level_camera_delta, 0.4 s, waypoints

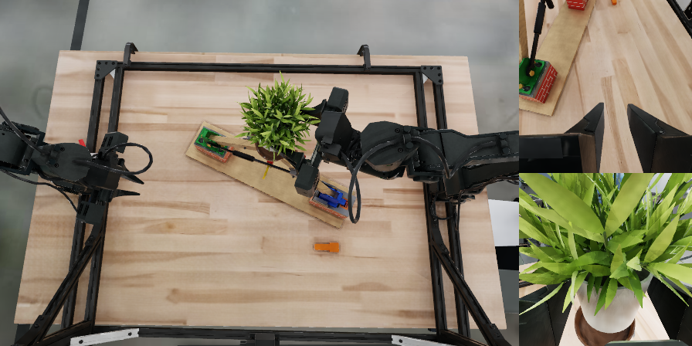R 40 567 208, -90 23 38, 39 0 92, 61. L -268 721 135, 65 75 -15, -23 1 -97, 21. Camera 913, 0 97 23, 100 0 0

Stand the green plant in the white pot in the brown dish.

R496502496501498500460 L500500500500500500501
